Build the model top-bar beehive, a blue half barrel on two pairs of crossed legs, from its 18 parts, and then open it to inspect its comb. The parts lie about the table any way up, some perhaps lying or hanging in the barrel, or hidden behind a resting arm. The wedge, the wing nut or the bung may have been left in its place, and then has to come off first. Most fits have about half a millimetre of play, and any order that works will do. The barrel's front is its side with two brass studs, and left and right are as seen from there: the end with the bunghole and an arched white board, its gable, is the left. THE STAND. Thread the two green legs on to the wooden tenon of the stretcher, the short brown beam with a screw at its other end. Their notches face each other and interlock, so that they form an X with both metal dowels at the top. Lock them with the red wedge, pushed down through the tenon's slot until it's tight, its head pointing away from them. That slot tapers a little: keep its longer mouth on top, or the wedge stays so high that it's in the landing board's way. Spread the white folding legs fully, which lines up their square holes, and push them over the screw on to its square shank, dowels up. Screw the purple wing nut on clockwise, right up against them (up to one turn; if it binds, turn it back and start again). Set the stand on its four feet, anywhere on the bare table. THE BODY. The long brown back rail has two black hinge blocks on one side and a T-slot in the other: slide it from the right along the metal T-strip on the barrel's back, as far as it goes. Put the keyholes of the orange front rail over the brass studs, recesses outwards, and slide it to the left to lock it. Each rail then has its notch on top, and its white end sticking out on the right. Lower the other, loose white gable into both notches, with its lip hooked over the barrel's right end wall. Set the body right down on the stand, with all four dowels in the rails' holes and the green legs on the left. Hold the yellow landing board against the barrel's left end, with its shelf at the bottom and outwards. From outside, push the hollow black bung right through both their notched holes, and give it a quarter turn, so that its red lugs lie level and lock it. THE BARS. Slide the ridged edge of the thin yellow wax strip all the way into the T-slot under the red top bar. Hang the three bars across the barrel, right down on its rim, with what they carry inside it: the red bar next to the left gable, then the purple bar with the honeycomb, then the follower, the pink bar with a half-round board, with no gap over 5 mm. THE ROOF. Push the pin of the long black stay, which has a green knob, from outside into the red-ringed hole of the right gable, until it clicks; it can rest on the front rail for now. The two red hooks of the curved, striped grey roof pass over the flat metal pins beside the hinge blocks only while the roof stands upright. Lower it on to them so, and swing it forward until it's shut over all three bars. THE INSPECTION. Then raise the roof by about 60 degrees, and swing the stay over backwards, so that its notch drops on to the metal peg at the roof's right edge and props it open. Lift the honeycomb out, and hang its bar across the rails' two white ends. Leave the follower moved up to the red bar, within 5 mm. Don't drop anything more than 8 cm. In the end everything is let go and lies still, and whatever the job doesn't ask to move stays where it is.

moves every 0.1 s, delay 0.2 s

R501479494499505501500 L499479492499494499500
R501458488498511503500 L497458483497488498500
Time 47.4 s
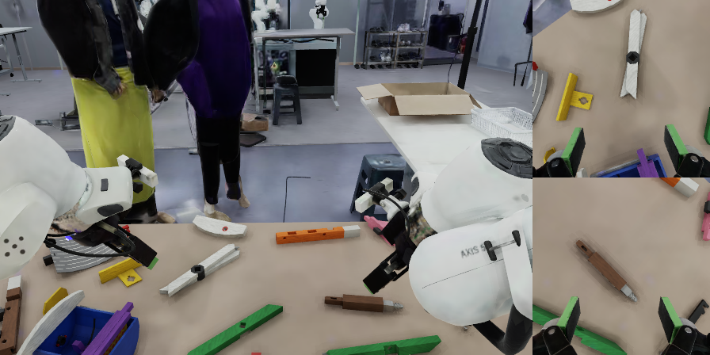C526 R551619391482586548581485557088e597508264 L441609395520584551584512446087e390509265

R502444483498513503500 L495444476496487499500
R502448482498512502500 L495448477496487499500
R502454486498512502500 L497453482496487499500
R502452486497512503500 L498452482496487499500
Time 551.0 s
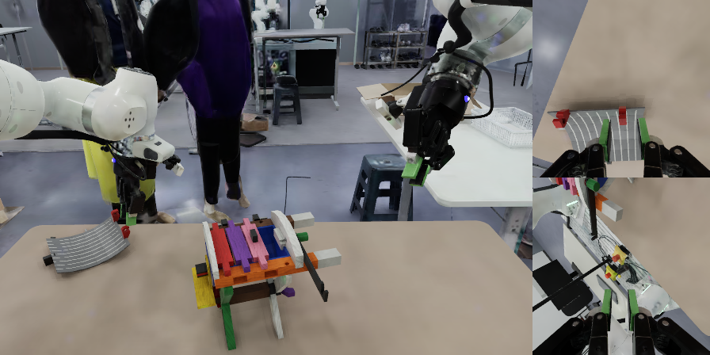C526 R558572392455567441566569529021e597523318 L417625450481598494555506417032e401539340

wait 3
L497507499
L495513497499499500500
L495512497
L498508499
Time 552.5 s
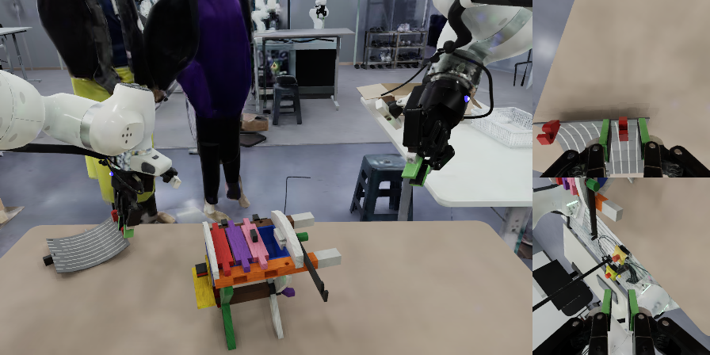C526 R558572392455567441566569529021e597523318 L414633449481598493556505417032e400540341

hold
L500500500500500500469
L500500500500500500469
L500500500500500500472
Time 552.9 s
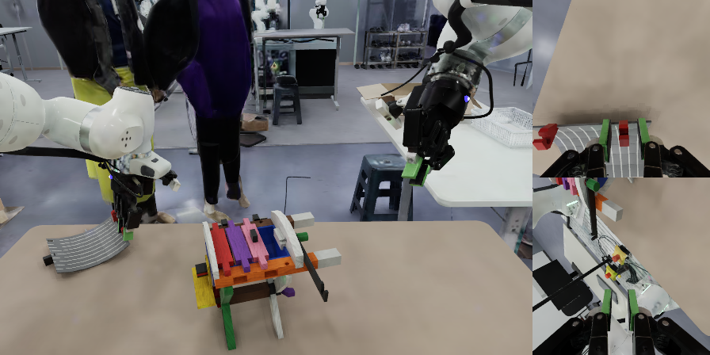C526 R558572392455567441566569529021e597523318 L414634449481598494556505417029e400540341

L500500499500500500481
L500500499500500500490
L500500499500500500490
L500500499500500500490
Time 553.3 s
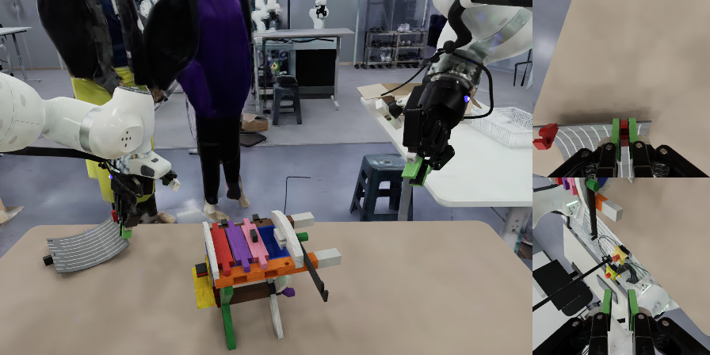C526 R558572392455567441566569529021e597523318 L414634449481598494556505417011e400540341

hold
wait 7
R489497495506494501500 L503485498499500499490
R478494491511489502500 L505471496498499498490
R482495491509493500500 L504474496
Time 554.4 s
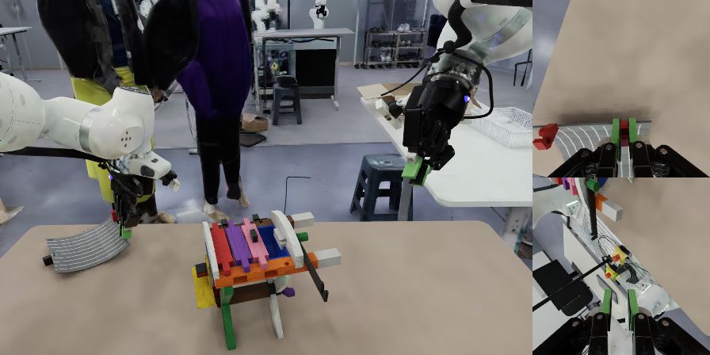C526 R557572392456568441564570533021e597522317 L414633449481598493556505417010e400540341

R489498493506495501500 L508480491495499497490
R493500495506494502500 L516484485492499495490
R484497493508492501500 L519473483490498494490
R486495492507494500500 L512479489494499497490
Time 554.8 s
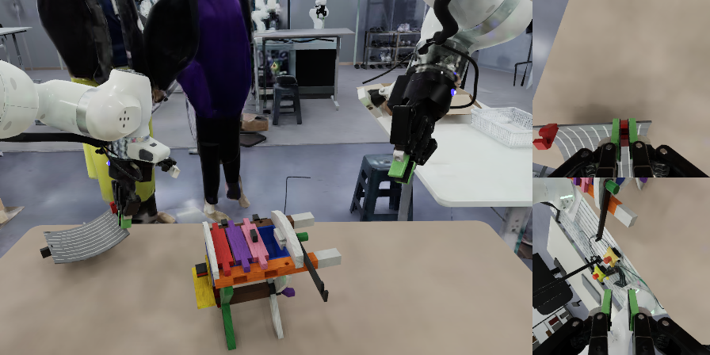C526 R550570389460573445558567547021e594519312 L418623444486598486557497418010e400538340

R490497494506495501500 L513484489494499496490
R490499495507493502500 L518483485492498495490
R483496492509492501500 L520474480490498494490
R488496492506495500500 L513482488494499497490
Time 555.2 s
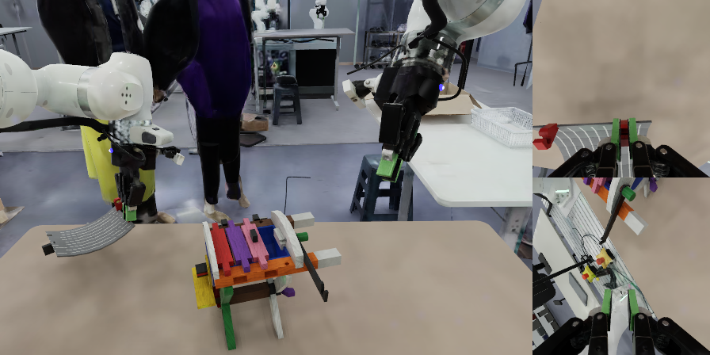C526 R544568387464578449551562560021e593517308 L424615438493597476559484421010e401539340

R491497494506495501500 L514487488494499496490
R490499495507493502500 L519484483493498495490
R483495492509492501500 L522476479491497494490
R489496492506495500500 L514483487494498497490
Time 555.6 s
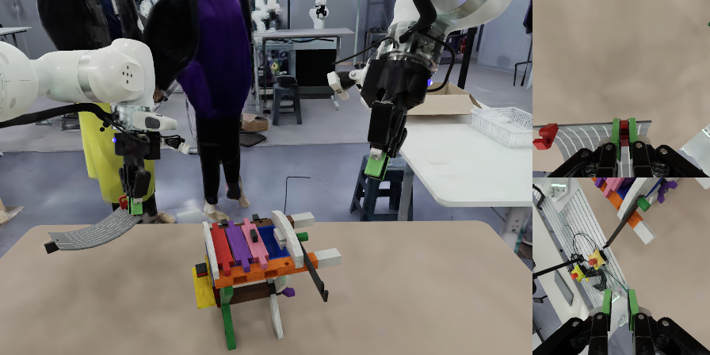C526 R538566385468583454544556570021e591515303 L431607431500594466559472424010e402541341

R491498494506495501500 L514486487494499496490
R489499495507493502500 L519485483492499495490
R482495491509492501500 L523478477491498494490
R488496492507495500500 L514484487494498496490
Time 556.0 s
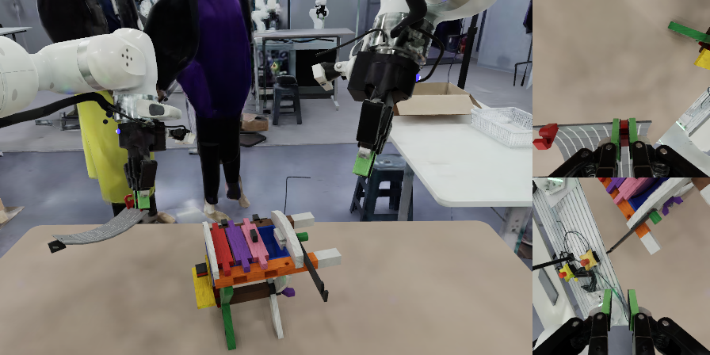C526 R533564382470586459535550579021e590513298 L438600424507590456559461429010e403542342

R491498495506495501500 L515487487494498496490
R489498495507493502500 L518484482492498495490
R483495492509492502500 L524479477491498494490
R489496493507495500500 L514486486494499496490
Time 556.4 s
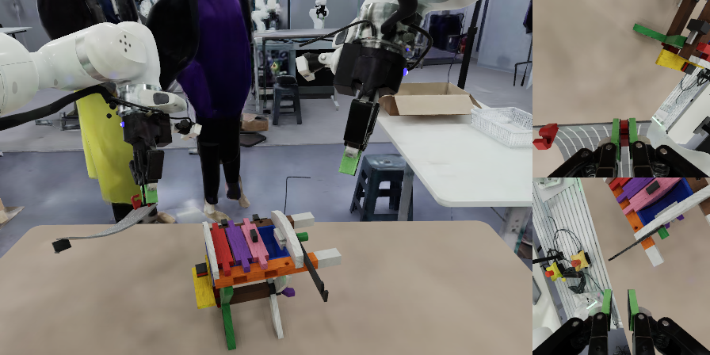C526 R527562380472589465526542587021e589511293 L445593417514584447558450436010e403543343

R491498494506495501500 L514487486494498496490
R487498495507493501500 L518484482492498495490
R482496492509492501500 L524479476491498494490
R489497493506495500500 L515486485494499497490
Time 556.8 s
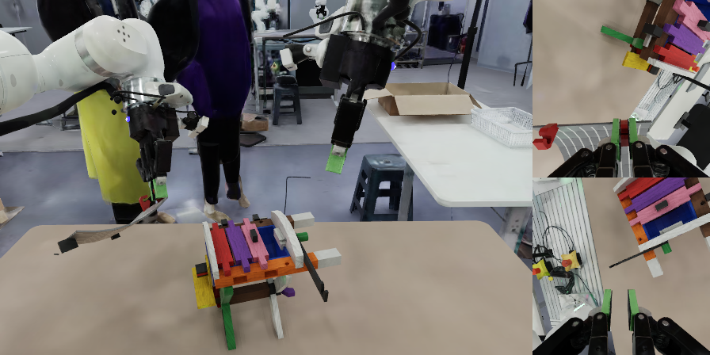C526 R521560377473592472517533593021e589510288 L452587410521577440556440443010e403543343

R491498495506495501500 L514487485494498496490
R488498496507493502500 L518484481492498495490
R482496491509492502500 L523480476491497494490
R489498493506495501500 L515486484494499496490
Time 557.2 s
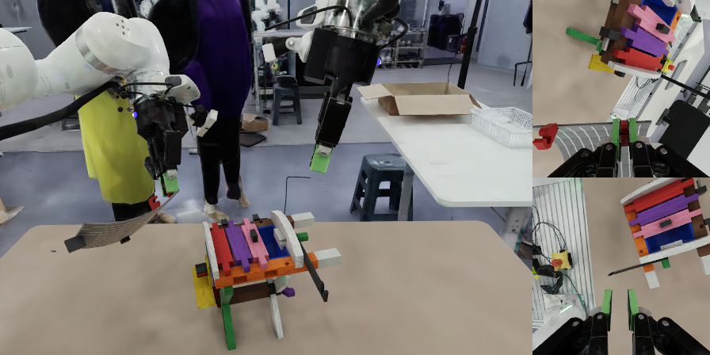C526 R515558375473594479507524597021e588509284 L460581402527569433553431451010e403542342

R491499496506495501500 L514487485494499496490
R487498496508493501500 L518485482492498495490
R482496491510492501500 L523480476490497494490
R489498492506495500500 L514486484494498496490
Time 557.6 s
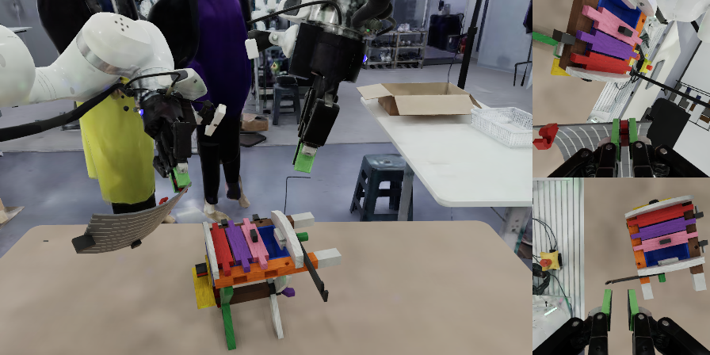C526 R509556373473595486497514599021e588509280 L467575395533560427550423460010e402539340

R491499496506495501500 L514486486494498496490
R487499497507493501500 L518483482492498495490
R481497492509492501500 L523479477490498494490
R489498493506495501500 L514486485494498496490
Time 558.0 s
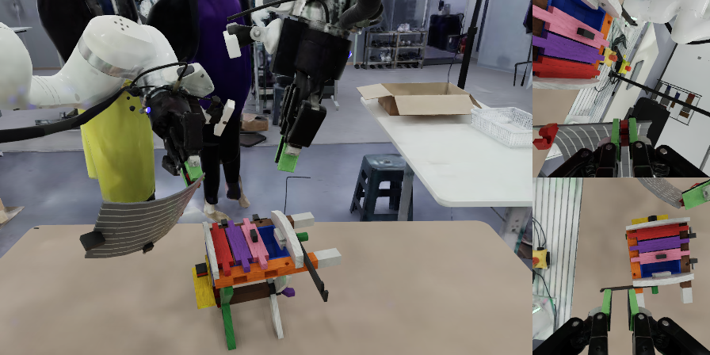C526 R503555370472596493487504599021e588508276 L475568387539549422545416470010e402535337

R486498495508493502500 L505494495498499498490
R478498493512489502500
R469497487515487503500
R472498487514487502500
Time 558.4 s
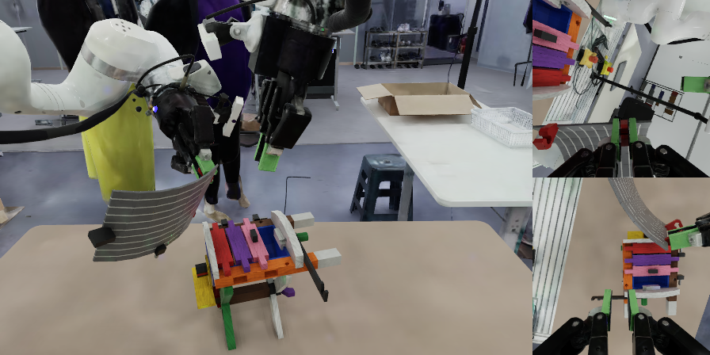C526 R495553367470595502474490596021e589508272 L478565384541544420543413475010e401533335

R475499492513488503500
R473501493513488503500
R484502495509493501500
R487503496508494501500
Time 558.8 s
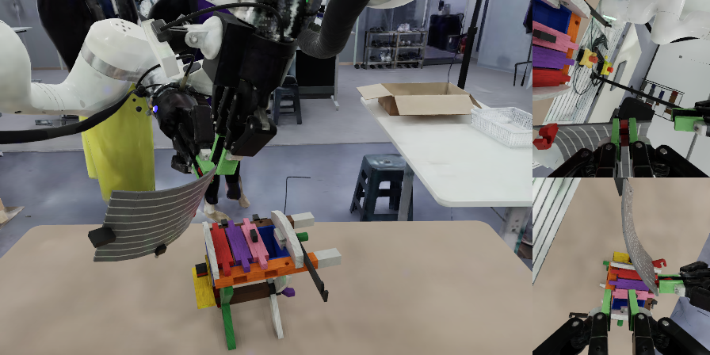C526 R482551363464592514457470585021e589508267 L478565383541544420543413475010e401533335

R486501498508493501500
R482503495508493502500
R491503496505496501500
R495504500504498501500
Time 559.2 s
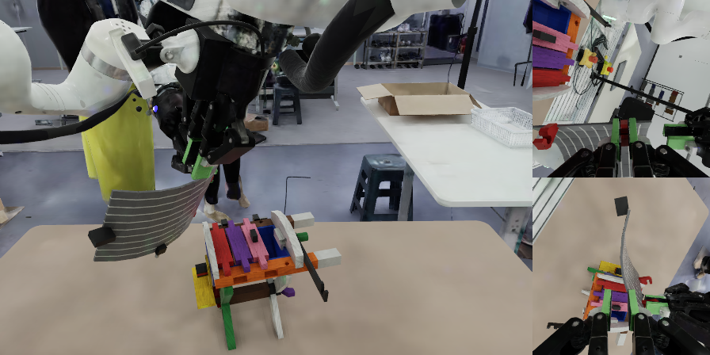C526 R475552361461590520450461577021e589508266 L478565384541544420543413475010e401533335

R495506501503498500500
R493507500503498500500
R494506500502498500500
R495506501502498500500
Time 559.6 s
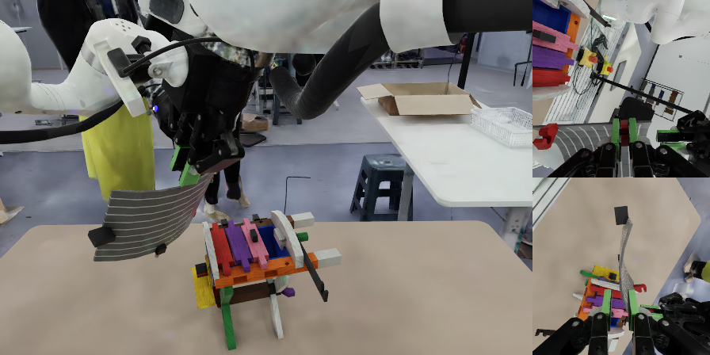C526 R473553360459589522448457574021e589508265 L478565384541544420543413475010e401533335

R494506500502498500500
R494506500503498500500
R496504500
R499502500
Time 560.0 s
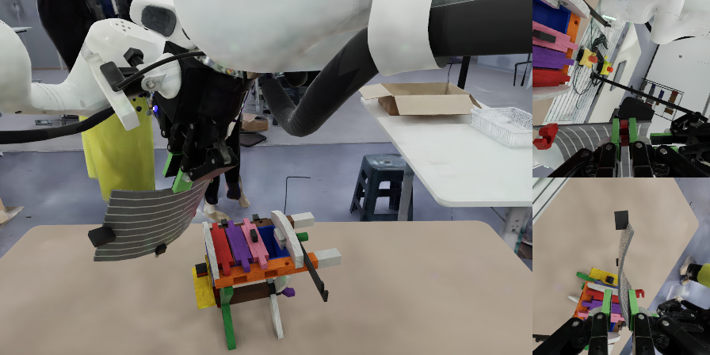C526 R471555361458588523446455571021e588508266 L478565384541544420543413475010e401533335

hold
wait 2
R498507503
R496513504501500501500
R495512504
